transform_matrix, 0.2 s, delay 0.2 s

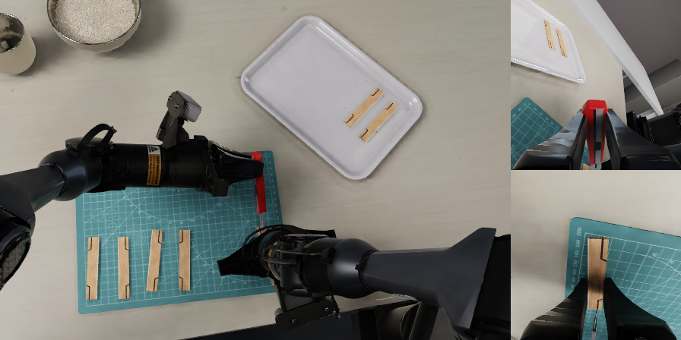R 150 -136 17, 23 1 -97, -10 99 -2, 14. L 260 -119 90, -7 -97 -23, -64 -14 76, 17. Camera -2 -1 850, 31 -15 -94, -16 -98 10
right matrix: -0.968 -0.104 0.229 0.150 -0.105 0.994 0.009 -0.136 -0.228 -0.015 -0.973 0.017; gripper: 0.014
left matrix: 0.768 -0.636 -0.068 0.260 -0.200 -0.137 -0.970 -0.119 0.608 0.759 -0.233 0.090; gripper: 0.017

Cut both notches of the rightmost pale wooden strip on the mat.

right gripper: 0.000
left matrix: 0.769 -0.635 -0.073 0.258 -0.204 -0.135 -0.970 -0.118 0.606 0.761 -0.233 0.086; gripper: 0.000
